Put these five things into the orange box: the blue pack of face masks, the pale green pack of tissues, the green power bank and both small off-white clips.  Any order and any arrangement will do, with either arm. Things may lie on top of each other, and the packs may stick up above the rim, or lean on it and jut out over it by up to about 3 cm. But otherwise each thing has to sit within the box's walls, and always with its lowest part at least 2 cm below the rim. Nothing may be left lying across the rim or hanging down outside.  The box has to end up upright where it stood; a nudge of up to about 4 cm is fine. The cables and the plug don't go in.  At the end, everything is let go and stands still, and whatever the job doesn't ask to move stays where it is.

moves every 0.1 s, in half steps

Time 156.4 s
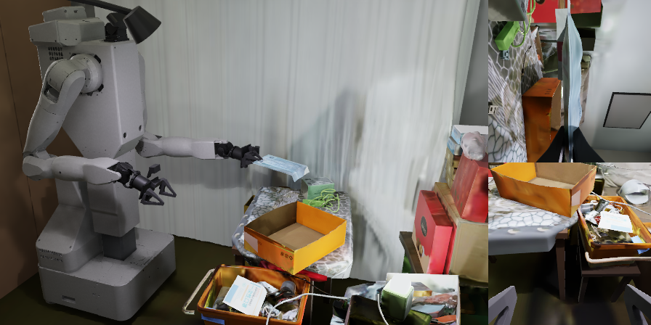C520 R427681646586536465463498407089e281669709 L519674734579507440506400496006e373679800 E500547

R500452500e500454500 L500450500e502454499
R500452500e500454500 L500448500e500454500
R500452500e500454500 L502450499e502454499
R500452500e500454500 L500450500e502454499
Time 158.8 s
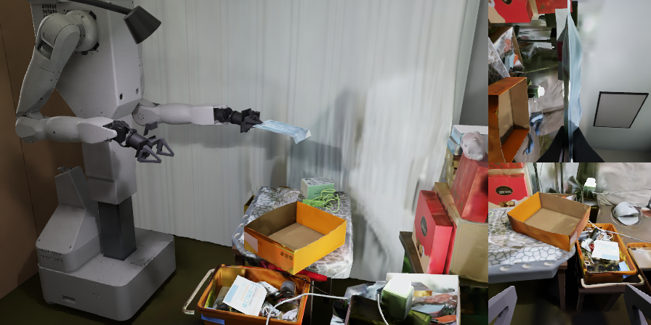C520 R427638646587536465463498407089e281626709 L519631734579507440505400496006e373636800 E500547

R500456500e500454500 L500454500e500454500
R500454500e500454500 L500454500e500454500
R500454500e500454500 L500454500e500454500
R500458500e500458500 L500458500e500458500
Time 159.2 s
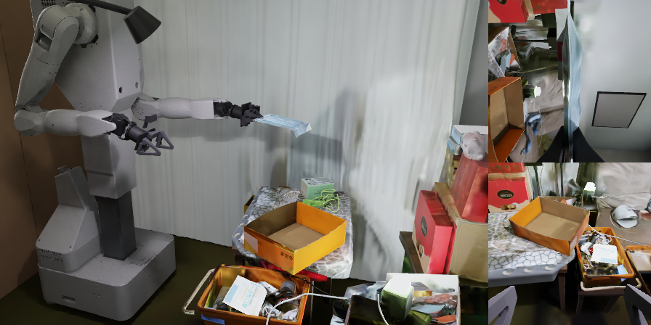C520 R427632646587536465463498407089e281620709 L519625734579507440505400496006e373630800 E500547

R500472500e500472500 L500472500e500472500
R500486500e500484500 L500486500e500484500
R500494500e500492500 L500494500e499492498
Re500496500 Le500496500
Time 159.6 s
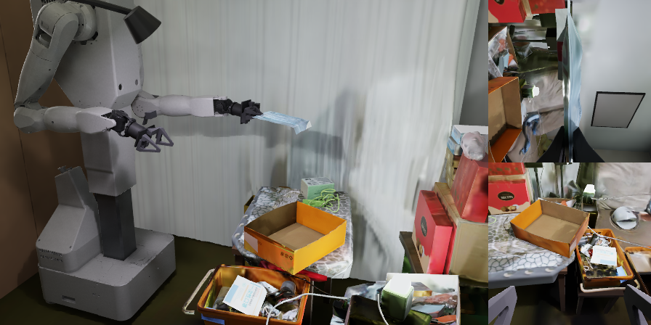C520 R427629646587536465463498407089e281617709 L519622733579507440505400496006e373627799 E500547

Re500496500 Le500496500
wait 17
L502496499
hold
L500496500
L500494500
L500494500
hold
hold
hold
L494498507 B504498501
L488496513 B508495501
L484496519 B513493500
L481500522 B516491500
L481500522 B517490500
